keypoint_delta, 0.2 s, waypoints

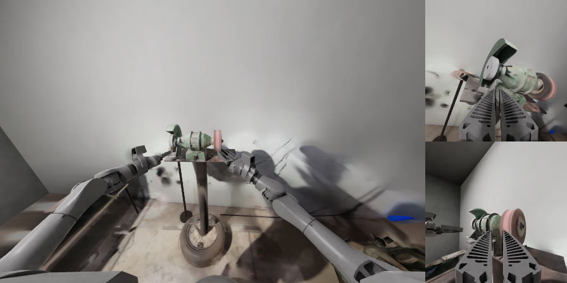R 50 358 649, -63 -17 76, 77 3 64, 27. L -282 384 682, 38 15 91, 86 -43 -28, 10. Base. Camera 490, 0 41 91, 100 0 0

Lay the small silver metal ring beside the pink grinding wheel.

R490503496495495494501496501 L506497497502503498511503495 B500500500
